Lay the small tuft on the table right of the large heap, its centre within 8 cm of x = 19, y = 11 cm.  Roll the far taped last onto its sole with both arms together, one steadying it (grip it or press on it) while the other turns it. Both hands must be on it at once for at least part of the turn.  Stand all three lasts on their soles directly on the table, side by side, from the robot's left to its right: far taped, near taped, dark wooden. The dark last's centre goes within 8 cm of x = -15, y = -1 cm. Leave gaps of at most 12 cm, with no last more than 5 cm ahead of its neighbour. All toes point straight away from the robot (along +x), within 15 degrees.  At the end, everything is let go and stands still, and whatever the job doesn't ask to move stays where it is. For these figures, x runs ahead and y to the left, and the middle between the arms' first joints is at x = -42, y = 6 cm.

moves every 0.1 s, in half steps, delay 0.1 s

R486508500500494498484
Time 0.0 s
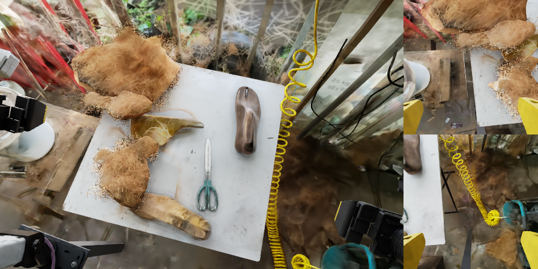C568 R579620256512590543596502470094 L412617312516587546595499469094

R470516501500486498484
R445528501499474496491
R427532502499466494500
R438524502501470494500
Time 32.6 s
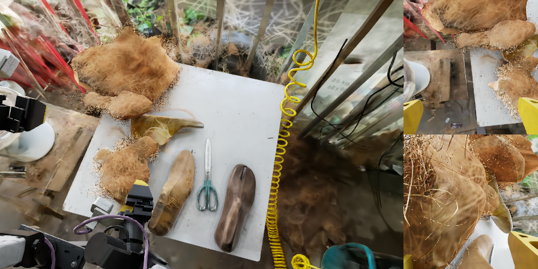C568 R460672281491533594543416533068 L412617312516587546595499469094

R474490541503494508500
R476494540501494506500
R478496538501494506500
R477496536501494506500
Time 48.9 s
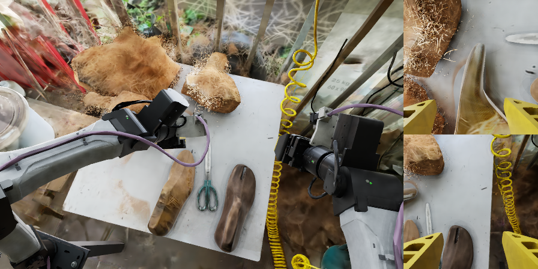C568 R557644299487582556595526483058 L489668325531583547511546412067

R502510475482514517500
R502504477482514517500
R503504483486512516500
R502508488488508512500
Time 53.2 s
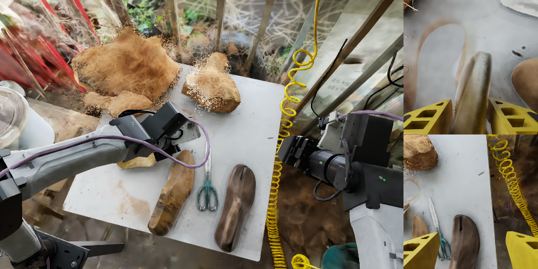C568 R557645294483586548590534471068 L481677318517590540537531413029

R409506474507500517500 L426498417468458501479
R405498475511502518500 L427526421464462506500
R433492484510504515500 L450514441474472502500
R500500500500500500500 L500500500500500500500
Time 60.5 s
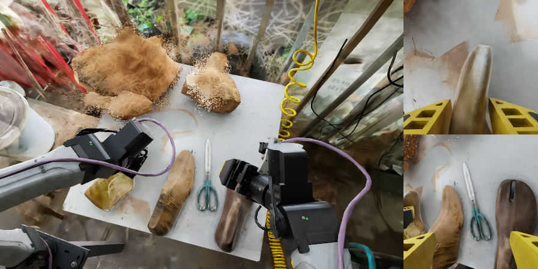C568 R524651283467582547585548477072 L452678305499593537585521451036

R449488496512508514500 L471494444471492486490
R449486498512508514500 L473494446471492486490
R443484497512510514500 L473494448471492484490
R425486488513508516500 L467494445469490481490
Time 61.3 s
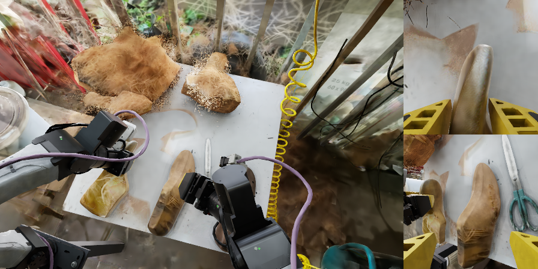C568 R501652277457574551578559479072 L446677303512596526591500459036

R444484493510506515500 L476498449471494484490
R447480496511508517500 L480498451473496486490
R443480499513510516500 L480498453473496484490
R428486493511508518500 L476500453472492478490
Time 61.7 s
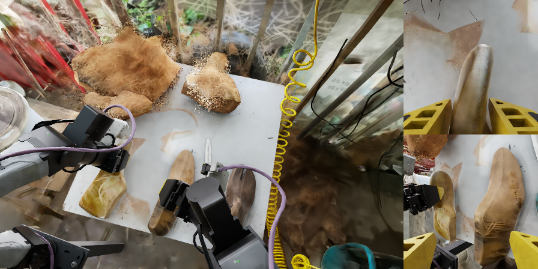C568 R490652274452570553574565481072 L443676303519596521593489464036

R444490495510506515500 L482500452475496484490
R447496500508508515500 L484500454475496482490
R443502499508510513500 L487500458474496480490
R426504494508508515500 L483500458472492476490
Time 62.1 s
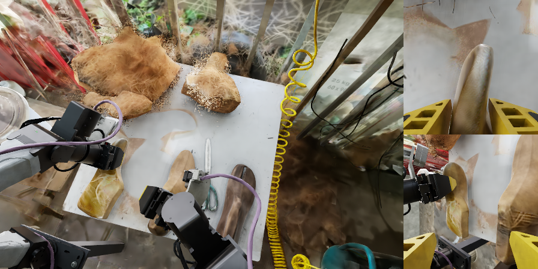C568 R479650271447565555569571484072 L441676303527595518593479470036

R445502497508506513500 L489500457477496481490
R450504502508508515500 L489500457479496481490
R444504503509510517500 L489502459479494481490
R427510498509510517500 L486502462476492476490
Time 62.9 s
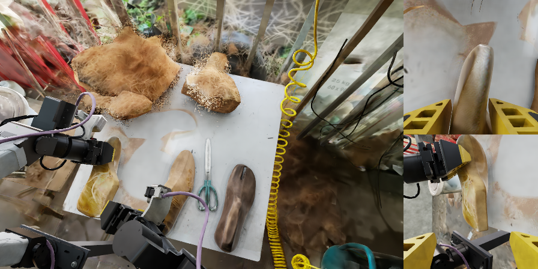C568 R458655265440556557561578487072 L436677304543590513590460482036

R447518498508506513500 L496498464481496483490
R461514512508506513500 L501498465483498484490
R474510524508508513500 L503496465484500486490
R476514526508508509500 L504496465486500486490
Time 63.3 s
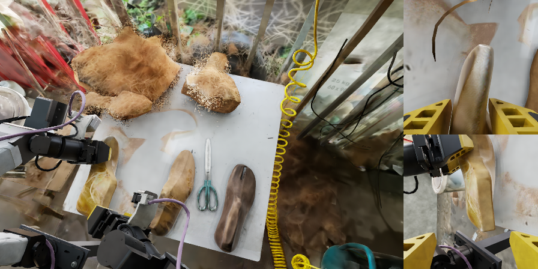C568 R449660264438553558557581488072 L434677304548587512587453487036

R477512522505506507500 L505496467486500488490
R479504518507504507500 L507496467486500488490
R477494518508504509500 L507494467486500488490
R477490518508504509500 L507494467486500490490
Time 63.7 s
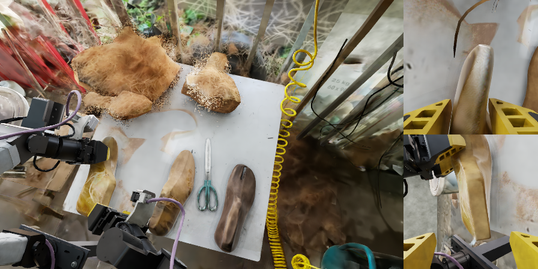C568 R447665265438553559557581487072 L433677303550586512586451489036

R477490518508504509500 L507494467486500490490
R479490518508504509500 L509494468486500490490
R480492517507504507500 L509494468486500490490
R484488517507504507500 L509494468488500490490
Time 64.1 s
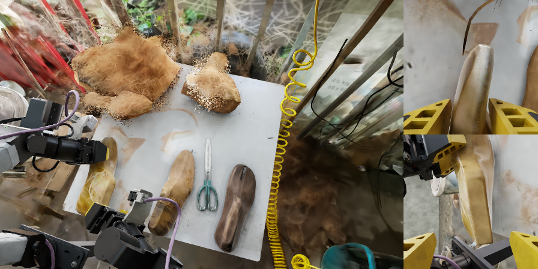C568 R445667266438551559556582488072 L433677303551585511586450490036

R488484514507504507500 L509494468488502490490
R492482513505504505500 L509494468489502492490
R492482511505504505500 L510494472489502494490
R492484511505502505500 L506492477491502495490
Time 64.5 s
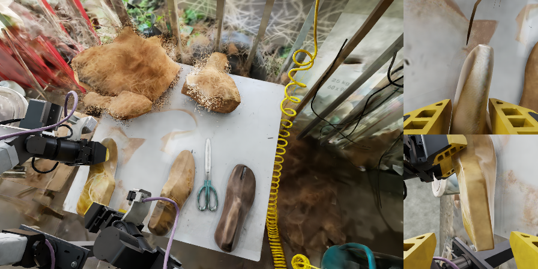C568 R444667267438550560555583488072 L433678302553584510585447491036

R494486511505502503500 L504492485493500497490
R495488509 L505492493
R497492507 L505492503
R499498504 L504492510
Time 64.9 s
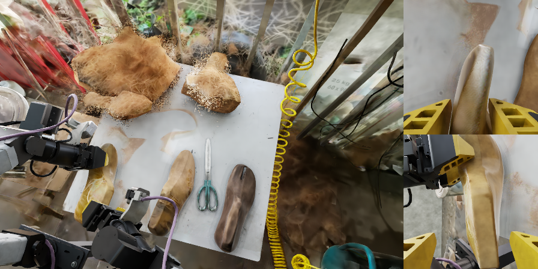C568 R443665268437548561553584489072 L433678298554584505584446494036

L504492514508500497490
L505492515508500497490
L505492515508500497490
L505492515508500497490
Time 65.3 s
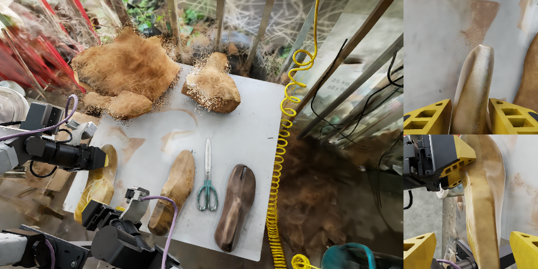C568 R443665268437548561553584489072 L433678298554584504584446494036

L504492514508500497490
L504492514508500497490
L504492512
L503494508
L503494504
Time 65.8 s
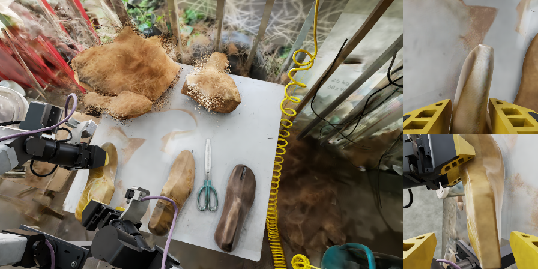C568 R443665268437548561553584489072 L433677299554584506584446493036

L502496502
L502496502
hold
hold
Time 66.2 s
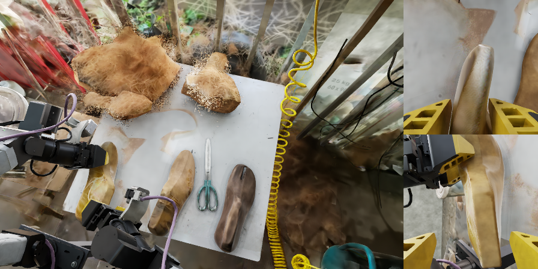C568 R443665268437548561553584489072 L434677299555583507584446492036

R495512507506500501500
R490526514510498500500
R485540521514496500500
R484546525516496499500
R480536527516496501500
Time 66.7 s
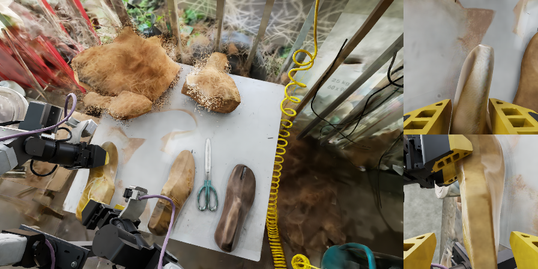C568 R441670270437546562554584493072 L434677299555583507583445492036

R476522530515496504500
R475508534515498504500
R475500534513498506500
R483498523509498505500
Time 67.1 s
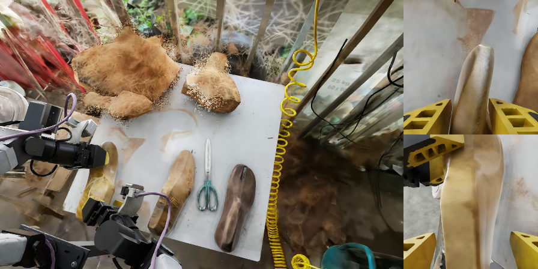C568 R437676273436543564555584500072 L434677299555583507583445492036

R496500513
R503500506502500500460
R503500506500500500460
R503500506500500502460
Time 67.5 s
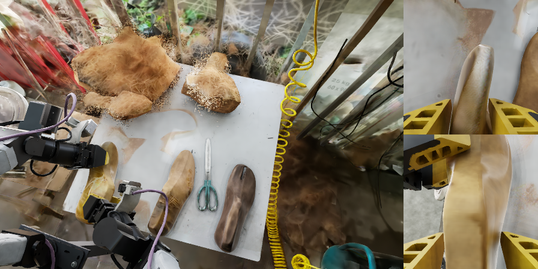C568 R435677275435541565555584502053 L434677299555583507583445492036

R501496504500500502460
R501496504500500502460
R501496504500500502460
R498492502497502492490 L500500500494502491490
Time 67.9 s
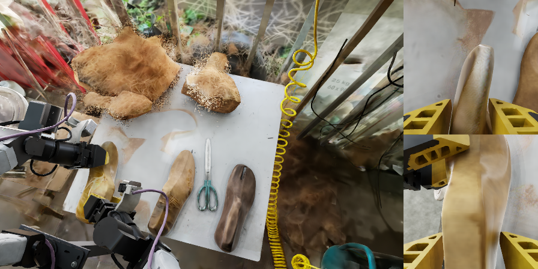C568 R435677275435541565555584502052 L434677300555583507583445492036

R496488503493504481490 L500500498491504479490
R494484501487506470490 L503500495487508468490
R495482497483508460490 L506500489483510458490
R501480494483510454490 L514498484480512453490
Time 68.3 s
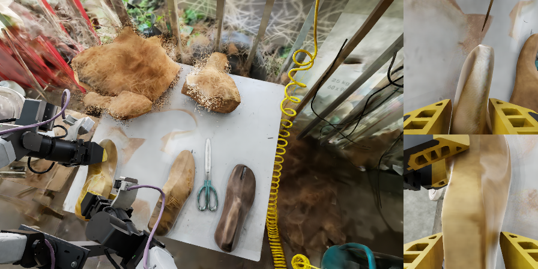C568 R434676277439547564561579500052 L432677302562579505579439493036

R505478491482512452490 L515496477480512451490
R506478487482512450490 L516494473478514449490
R504480487484510452490 L514496473478514449490
R500482488484510452490 L514498471480514451490
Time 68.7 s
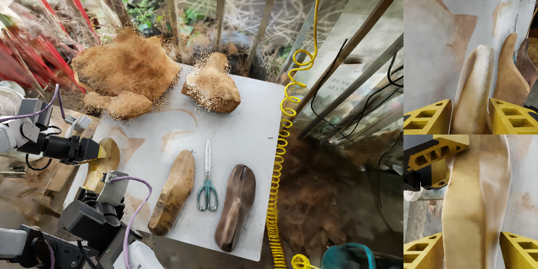C568 R433673278455565561577563490052 L433676303578563498563422496036

R498484486484508454490 L511498468480512451490
R497484482487506456490 L511496466481512455490
R499482482487506458490 L509494466481512456490
R503486481493504471490 L510494464485510468520
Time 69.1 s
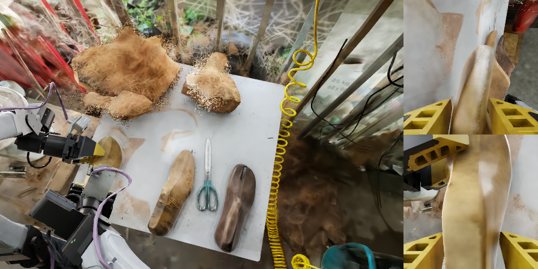C568 R432672279473578556589543483052 L433677303590543492544410501036

R505488479497502482490 L508494462487508480520
R506488477498500490490 L508494460490506489519
R503480483 L504504465489506496500
R504480485 L503506467489506496500
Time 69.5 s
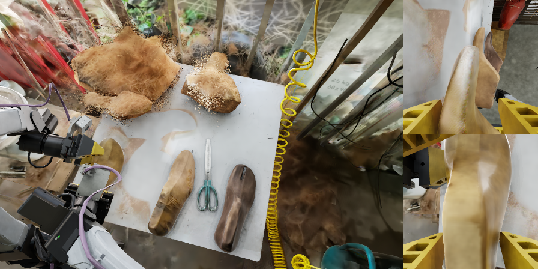C568 R432672278480582554592534481052 L434675303594534489534406501055

R502482488 L503510467489506498500
R502484489 L501510471488504500500
R501484496 L474498480490504500500
R500482502506504501490 L446482492492502501500
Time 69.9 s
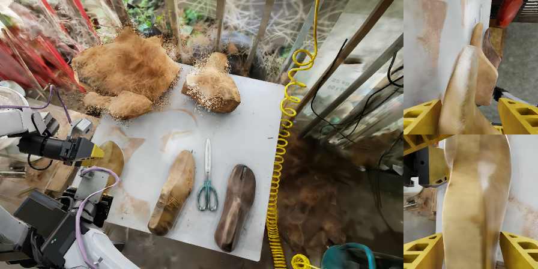C568 R432672276482583552593531482052 L434675300594532487532405502056

R499484508507504503490 L443480499494502503500
R504486512507504503490 L448460502501504518500
R504486514507504503490 L461446498505510532500
R502486512505502503490 L473456494507512533500
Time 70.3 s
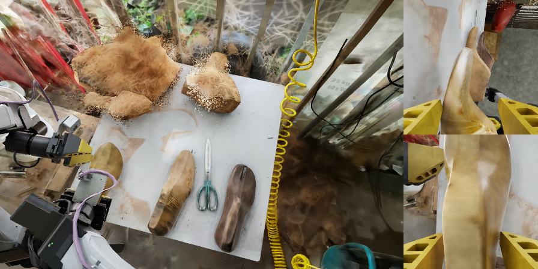C568 R431672275482583552593531482052 L428670302595530490531405506056

R512490512502502498490 L480446501511510541500
R522492511499502494490 L486448500508508549500
R549496514491504483490 L488448504507506554500
R572500519488506474490 L489446508509504553500
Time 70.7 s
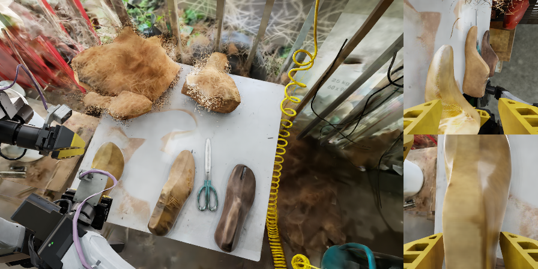C568 R433672275484584552594529481052 L426659303589544490544410498056

R582500521483506468490 L485472506503500542500
R580508520482504466490 L482498503499498531500
R574520508482500464490 L480514501498498523500
R554530495483498470490 L482514503501498520500
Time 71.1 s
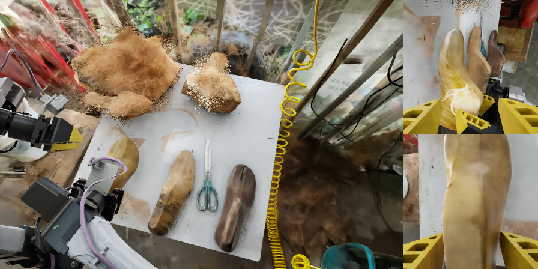C568 R442669280495587549595520475052 L427653304583555490555417495056

R549532490483496472490 L485512505503500518500
R541528493484496476490 L485512505505500517500
R540520498486498478490 L487508506506502515500
R539518502489500480490 L489506506508502511500
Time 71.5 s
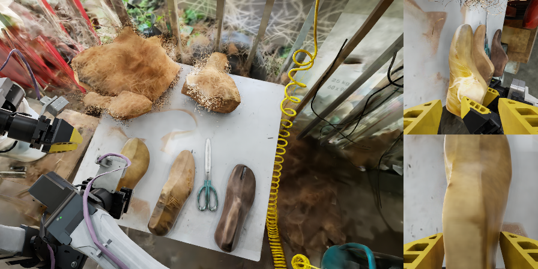C568 R448671280503590544596509475052 L426654304580558489559419498056

R538518500489500482490 L493502507507502507500
R540520496489498480490 L497500507507500503500
R540520496487498480490 L499498506
R538520496489498480490 L501498504
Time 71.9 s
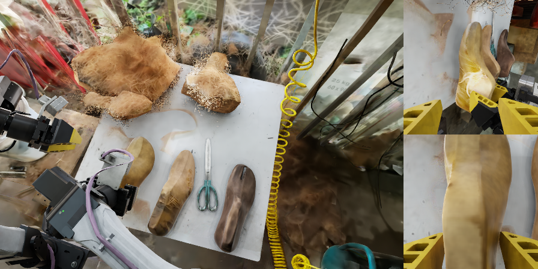C568 R451671281507591542596504474052 L425654304578562490562422496056

R532520497489498483490
R527520494492498485490
R523518494492498487490
R521518493492498487490
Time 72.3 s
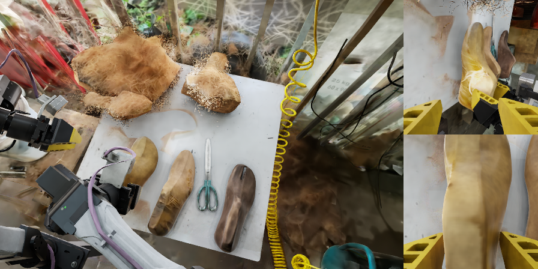C568 R453671281509591540596502474052 L425654304578562491562422495056

R521518493492498487490
R521518493492500487490
R517516495494500489490
R514512498495500493490
R510504498
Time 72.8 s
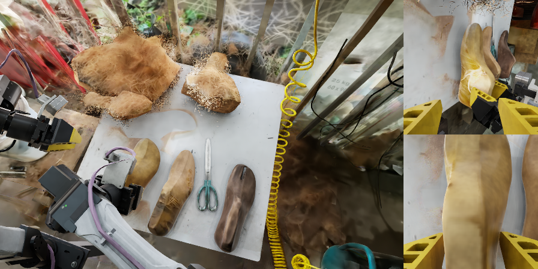C568 R454673281512592538597498474052 L425654304578562491562422495056

R504498499
hold
hold
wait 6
R500510500500502502490
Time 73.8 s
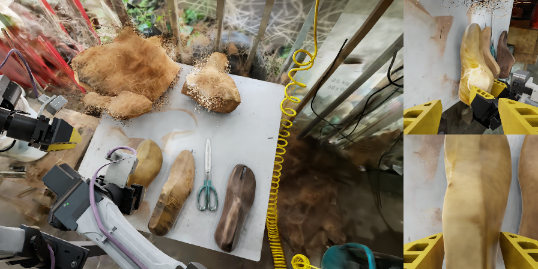C568 R455674281514592537597496474052 L425654304578562491562422495056

R500522500501506504490
R500530498499506504490
R502532498499508506490
R498518500499506506490
R498508500499506506490
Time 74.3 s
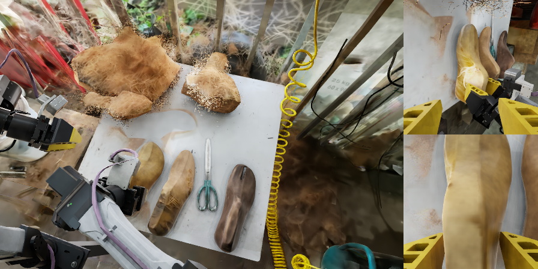C568 R456678280515592536596495473052 L425654304578562491562421495056

R496498501501504508490
R498498500499504506490
R498498498499504506524
R500496498499504506524
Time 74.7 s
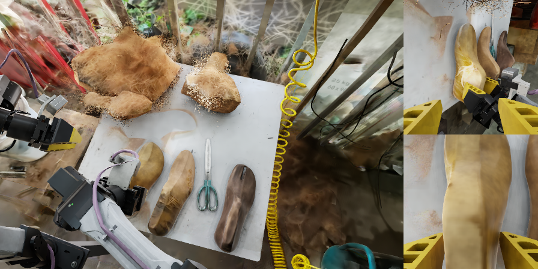C568 R455679281514592537596496472053 L425654304578562491562421495056

R500496498499504504522
R503504493
R506516489492500499500
R504522489491500497500
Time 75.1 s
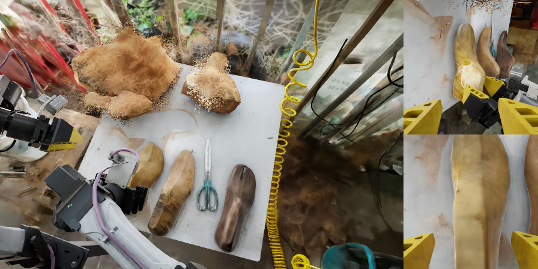C568 R455676282512591540596500471075 L425654304578562491562421495056

R501504482491498497500
R496480476494498499500
R498448464494498501500
R499420456497498505500
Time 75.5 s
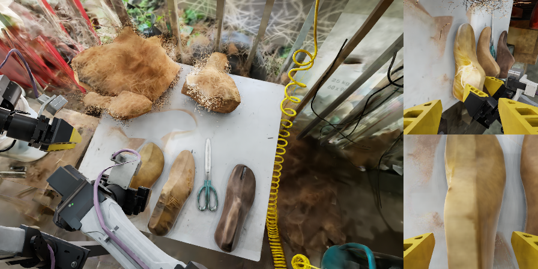C568 R456676281514592538595498470075 L425654304578562491562421495056

R520402446500498512500
R539392437503498520500
R556398434506496523500
R554408443506498527500
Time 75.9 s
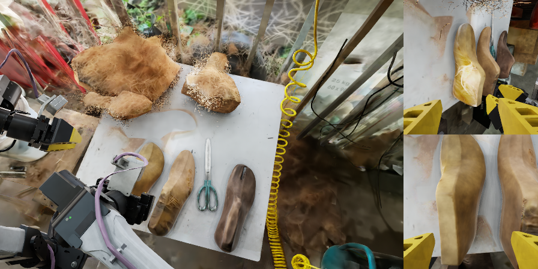C568 R462661274510592538595503469075 L425654304578562491562421495056

R542428457506496527500
R533446464506496523500
R515474479503496516500
R499494492499496508500
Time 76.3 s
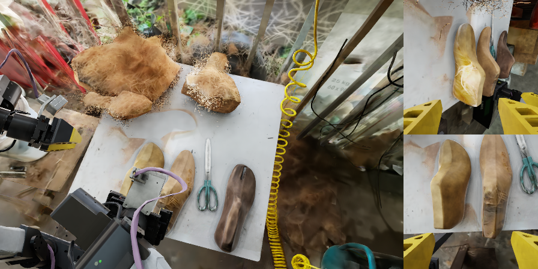C568 R472647265498590543594516470075 L425654304578562491562421495056

R488508502
R486516502
R488516502
R490516502
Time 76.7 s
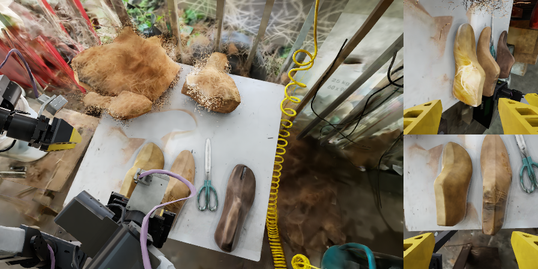C568 R472645265495590543593519470075 L425654304578562491562421495056

R490516502
R494516501
R496514501
R498508500
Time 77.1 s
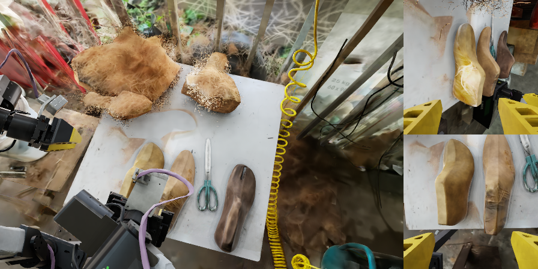C568 R471646265494590542594519471075 L425654304578562491562421495056

hold
hold
hold
hold
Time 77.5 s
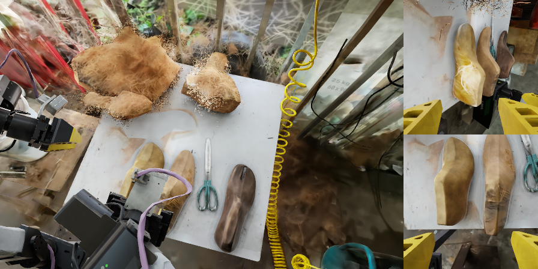C568 R471647265495591542594519472075 L425654304578562491562421495056

hold
hold
hold
hold
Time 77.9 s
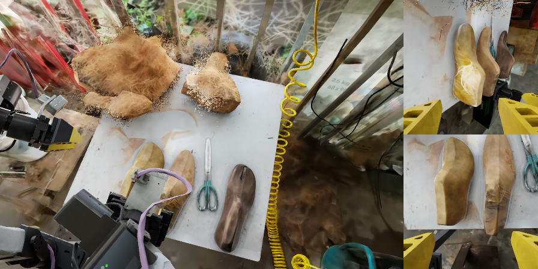C568 R471647265495591542594519472075 L425654304578562491562421495056

hold
hold
hold
hold
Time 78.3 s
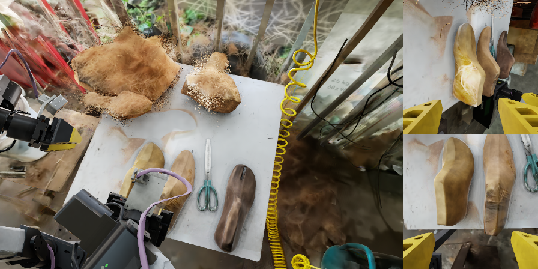C568 R471647265495591542594519472075 L425654304578562491562421495056

hold
hold
hold
hold
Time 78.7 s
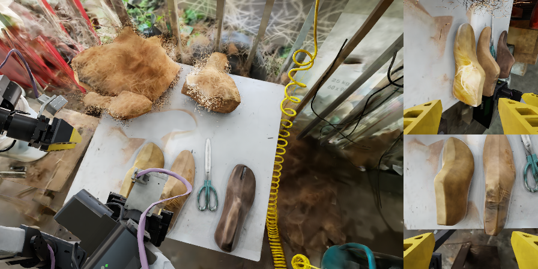C568 R471647265495591542594519472075 L425654304578562491562421495056

done
